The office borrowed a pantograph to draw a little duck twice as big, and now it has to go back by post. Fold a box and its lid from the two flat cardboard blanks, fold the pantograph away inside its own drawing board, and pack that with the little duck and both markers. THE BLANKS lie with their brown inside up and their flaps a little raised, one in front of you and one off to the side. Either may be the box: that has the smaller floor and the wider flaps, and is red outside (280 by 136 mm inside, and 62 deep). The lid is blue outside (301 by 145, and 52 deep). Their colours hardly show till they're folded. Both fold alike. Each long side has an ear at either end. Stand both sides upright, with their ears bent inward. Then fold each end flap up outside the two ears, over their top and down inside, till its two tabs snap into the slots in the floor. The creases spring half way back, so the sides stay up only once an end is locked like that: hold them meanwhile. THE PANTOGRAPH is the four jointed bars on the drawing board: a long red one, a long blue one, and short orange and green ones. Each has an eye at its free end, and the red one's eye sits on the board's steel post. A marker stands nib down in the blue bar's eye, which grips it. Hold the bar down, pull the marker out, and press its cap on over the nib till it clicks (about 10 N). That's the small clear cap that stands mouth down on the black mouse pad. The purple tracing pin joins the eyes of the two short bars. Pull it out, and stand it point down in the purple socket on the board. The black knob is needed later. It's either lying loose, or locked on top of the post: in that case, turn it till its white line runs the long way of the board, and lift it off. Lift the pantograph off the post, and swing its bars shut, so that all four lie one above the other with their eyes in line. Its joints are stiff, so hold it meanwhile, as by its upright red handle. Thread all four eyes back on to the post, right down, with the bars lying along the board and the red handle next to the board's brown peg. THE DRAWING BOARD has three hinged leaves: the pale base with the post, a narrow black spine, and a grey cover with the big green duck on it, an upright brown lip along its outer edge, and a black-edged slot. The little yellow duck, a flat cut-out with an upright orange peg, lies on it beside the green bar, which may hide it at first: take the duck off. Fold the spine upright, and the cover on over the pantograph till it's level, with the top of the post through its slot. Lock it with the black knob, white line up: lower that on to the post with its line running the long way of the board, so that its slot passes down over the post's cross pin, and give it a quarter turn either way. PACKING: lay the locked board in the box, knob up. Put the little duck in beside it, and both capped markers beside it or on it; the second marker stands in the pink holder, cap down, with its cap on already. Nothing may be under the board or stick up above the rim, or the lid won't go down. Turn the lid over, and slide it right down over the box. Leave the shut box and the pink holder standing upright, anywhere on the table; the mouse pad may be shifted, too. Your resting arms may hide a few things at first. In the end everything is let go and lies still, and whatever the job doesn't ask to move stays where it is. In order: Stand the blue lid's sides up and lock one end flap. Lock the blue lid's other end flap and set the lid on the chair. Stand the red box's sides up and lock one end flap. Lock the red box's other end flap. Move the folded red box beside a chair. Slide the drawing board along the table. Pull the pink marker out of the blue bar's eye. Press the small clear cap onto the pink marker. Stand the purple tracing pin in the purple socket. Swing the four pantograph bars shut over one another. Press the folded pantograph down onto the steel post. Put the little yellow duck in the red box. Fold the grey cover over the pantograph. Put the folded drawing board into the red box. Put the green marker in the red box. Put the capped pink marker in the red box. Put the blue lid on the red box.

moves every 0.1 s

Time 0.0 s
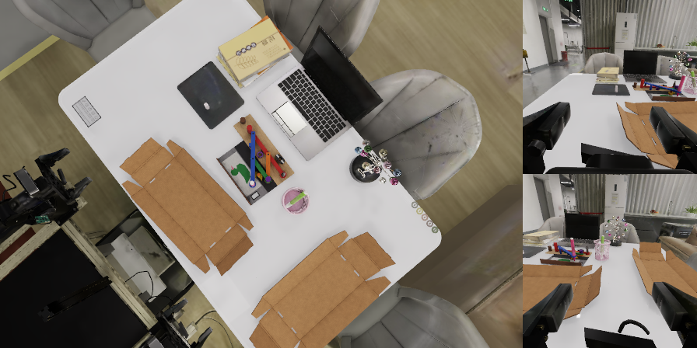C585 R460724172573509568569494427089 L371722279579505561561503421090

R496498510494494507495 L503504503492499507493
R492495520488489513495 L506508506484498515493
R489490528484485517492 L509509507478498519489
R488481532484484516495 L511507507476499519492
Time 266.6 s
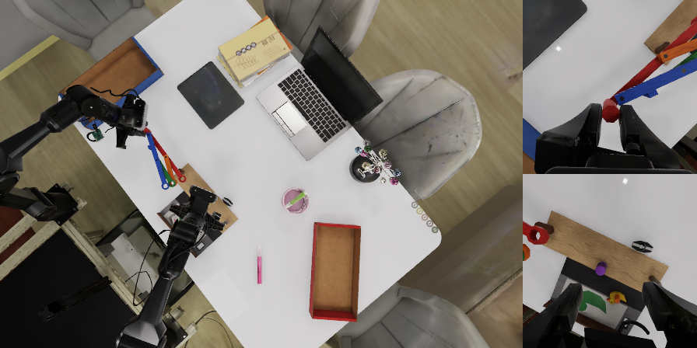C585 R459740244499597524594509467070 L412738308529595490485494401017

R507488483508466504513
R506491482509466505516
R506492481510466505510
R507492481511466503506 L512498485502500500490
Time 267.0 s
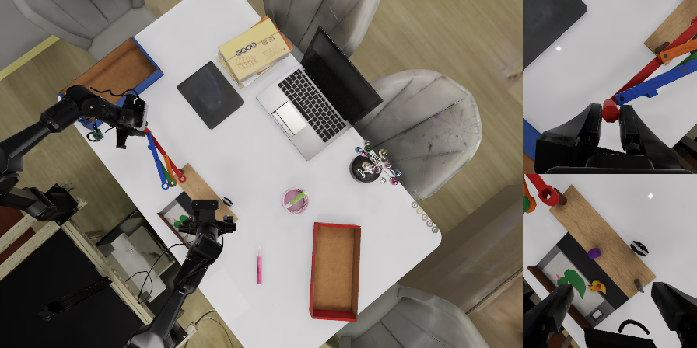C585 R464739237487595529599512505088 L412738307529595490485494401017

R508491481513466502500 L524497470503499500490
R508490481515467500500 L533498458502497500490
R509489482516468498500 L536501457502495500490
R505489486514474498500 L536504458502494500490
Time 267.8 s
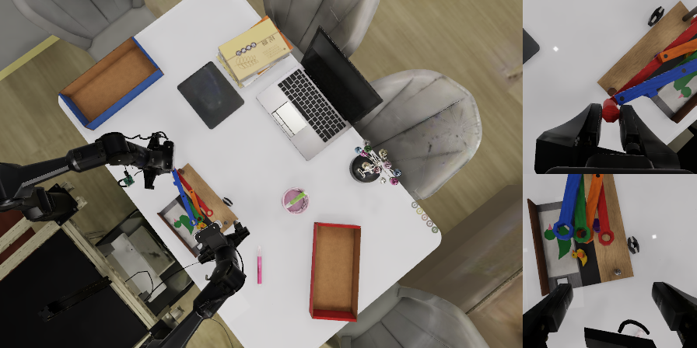C585 R473738228480590538585496553089 L434736276528596493491495401017

R489492504503500506500 L539505459501492501490
R490492505503501507500 L527505475502494501490
R490492505503501506500 L513504491502496501490
R490492505503501506500 L504504503503498501490
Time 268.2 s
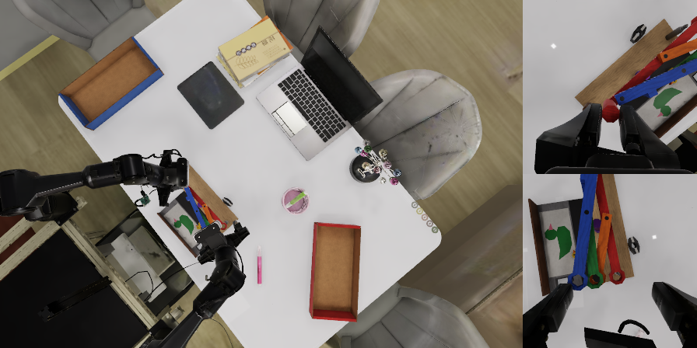C585 R473738228480590538585496553089 L441737266527596493495494400017

R490492505503501506500 L502503507503499500490
R490492505503501507500 L503502508503499499490
R490492505503501507500 L503502508503499499490
R491493504503500506500 L503502507503499499490
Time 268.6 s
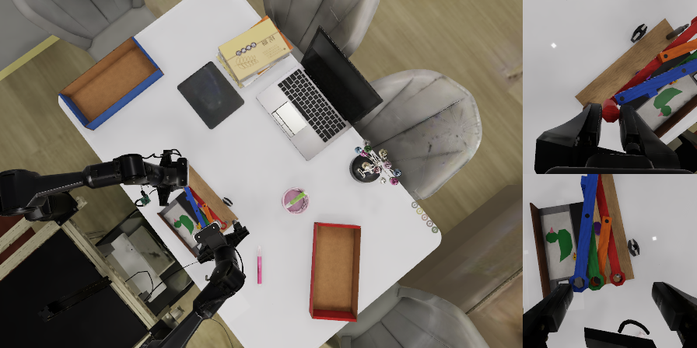C585 R473737228479590539585497553089 L441737266527596493496494400017

R492494503502500505500 L503503507503499499490
R492494502502500505500 L503502507503499499490
R493494502502500505500 L503502508503499499490
R493494502502500505500 L503502507503499499490
R493495502502500505500 L503502507503499499490
R492495502501500505500 L503502507503499499490
R492495502501500505500 L503502507503499499490
R492495502501500505500 L503502507503499499490
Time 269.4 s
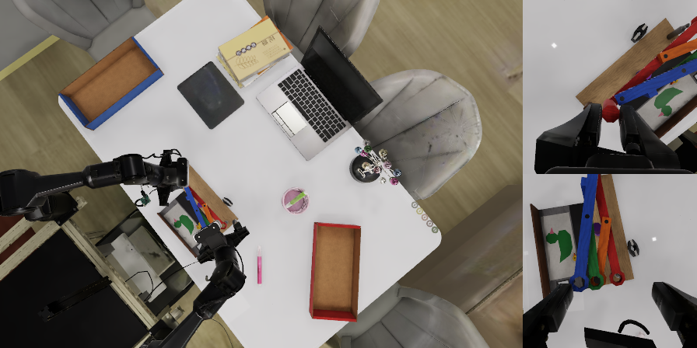C585 R473737229479589540585497552089 L441737267527596494496495400017

R492495502501500505500 L503502507
R492495502501500505500 L503502505
R494495502502500504500 L502502503
R496496502 L501501503
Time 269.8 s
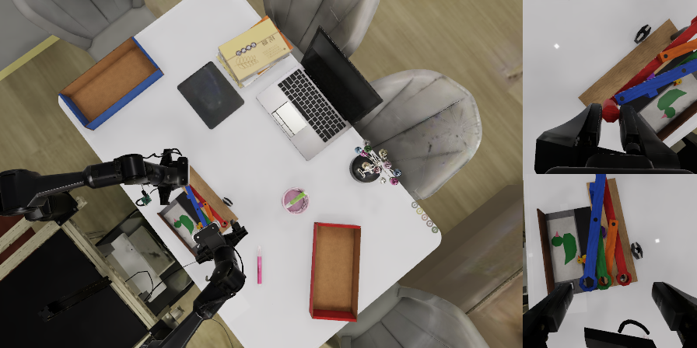C585 R471736229476588540585500553089 L442738268527596496496496400017

R499497502 L501501502
R499498501 L501501502
R500498501 L501501502
R500498501 L501501502
R500498501 L501501502
R500498501 L501501502
R500498501 L501501502
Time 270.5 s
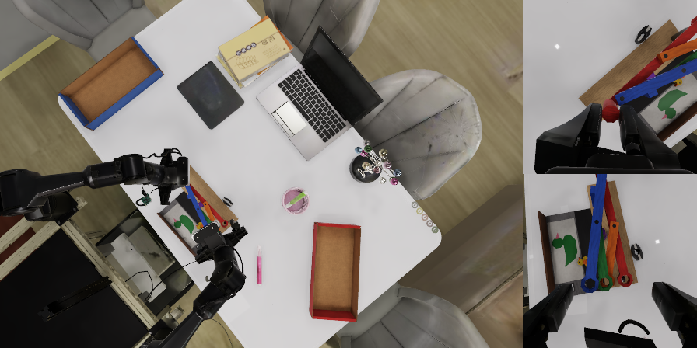C585 R471736229475588541585500552089 L442738268527596496496497400017

hold
hold
hold
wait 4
R500502500495495496500
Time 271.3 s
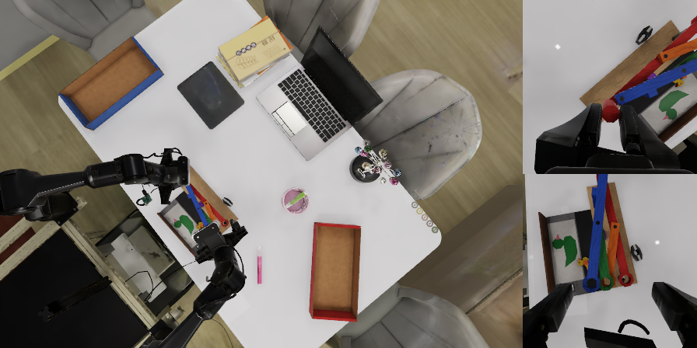C585 R471736229475588541585499553089 L442738268528596496496497400017

R499505499490491492500
R499513500487489490500
R497522500487491492500
R499522500490494494500
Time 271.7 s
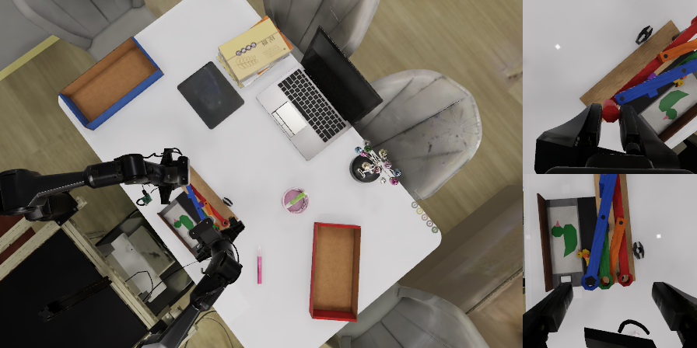C585 R471737230480593530579497562089 L442738268528596496496497400017

R500520500492496496500
R501517500494497496500
R501516500494497496500
R500515500495497496500
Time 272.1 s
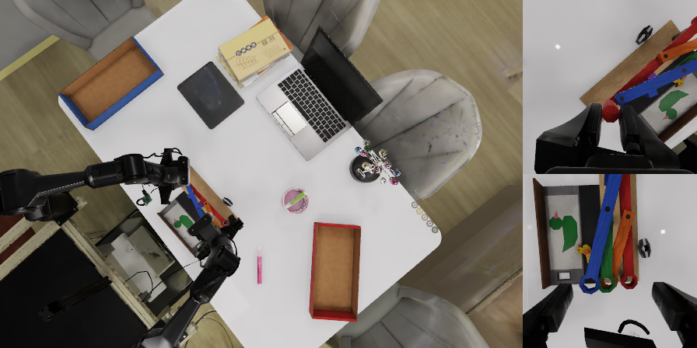C585 R470741229481595524576499565089 L442738268527596496496497400017

R500515501495497496500
R501515502495498496500
R502513502496498497500
R503510501497499497500
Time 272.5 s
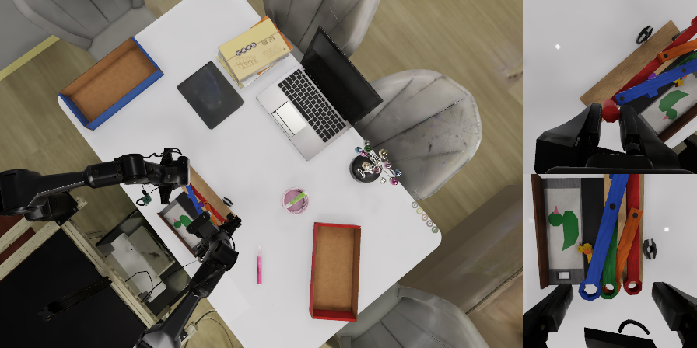C585 R469744230481596520574500567089 L442738268527596496496497400017

R503507501498500497500
R503506500499500497500
R503506500
R503506500
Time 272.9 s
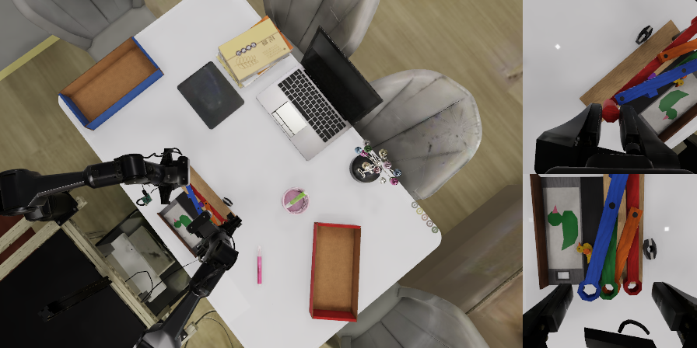C585 R470744230482596520574500567089 L442738268527596496496497400017

R503506500
R502506499
R502506499
R502506499
R502506499
R502506499
R501506499
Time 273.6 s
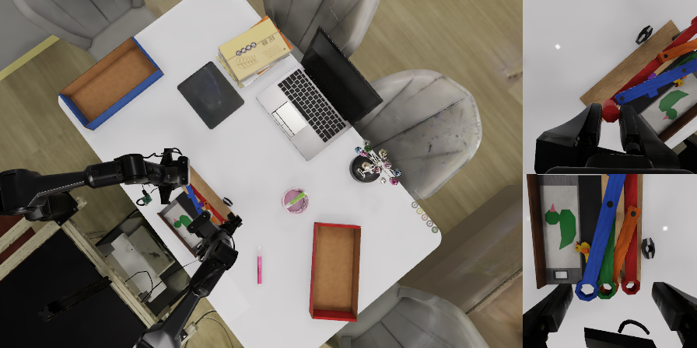C585 R470744230483596520574499567089 L442738268527596496496497400017

R500505499
R500504499
R500503499
R500503499
R500503499
R500503499
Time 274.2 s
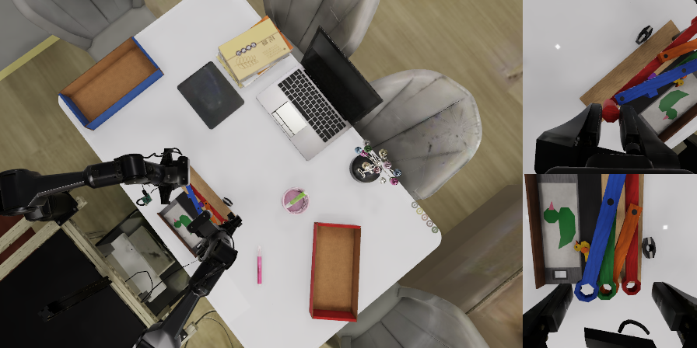C585 R470745230484597520574499567089 L442738268527596496496497400017

R500502499
hold
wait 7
R502502501499500501494
R503504502498500502494
